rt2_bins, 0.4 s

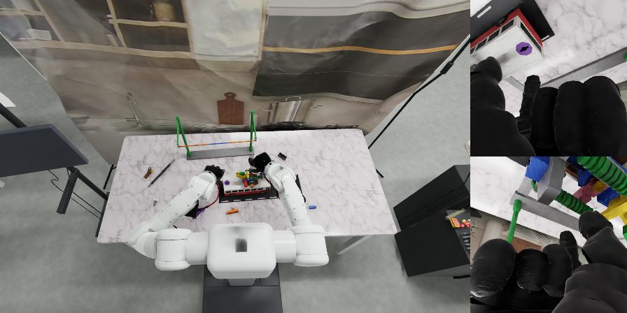R 470 -75 198, -4 52 -85, -99 -12 -3, 20, tips 5 -147 196, -6 -162 186, -12 -132 120, 20 -127 119, 24 -145 107. L 389 96 209, -11 -41 -91, 97 17 -19, 35, tips -18 134 211, -10 173 196, -15 134 118, 3 130 110, 11 131 104. Camera -185 2 1382, 52 1 -85, -2 -100 -2

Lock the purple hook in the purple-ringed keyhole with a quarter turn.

0 128 128 128 128 128 128 196 128 128 128 128 128 128 128 128 128 128 128 128 128 128 128 109 155 98 141 119 155 144 126 126 129 127 130 129 128 128 128 128 128 128 128 128 128
